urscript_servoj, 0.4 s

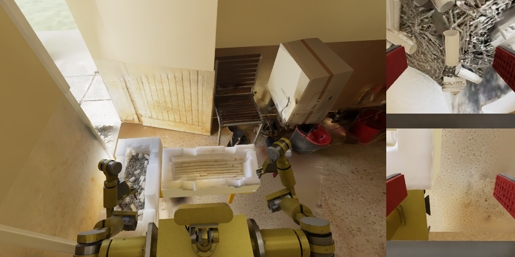R joints -57 85 -109 115 25 -144 -147, 411 -422 179, -1 0 -100, 1 -100 0, 83. L joints -111 -88 96 -114 -26 147 -59, 317 425 106, -25 -15 -96, 56 -83 -2, 83. Camera -112 16 1328, 63 0 -77, -4 -100 -3
servoj([-0.9971, 1.4790, -1.9020, 2.0124, 0.4417, -2.5055, -2.5589]) # right
rq_move(0) # right
servoj([-1.9451, -1.5389, 1.6672, -1.9945, -0.4461, 2.5700, -1.0234]) # left
rq_move(0) # left

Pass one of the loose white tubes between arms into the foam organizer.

servoj([-1.0037, 1.4739, -1.8992, 2.0173, 0.4418, -2.5034, -2.5629]) # right
servoj([-1.9428, -1.5445, 1.6707, -1.9955, -0.4470, 2.5665, -1.0271]) # left
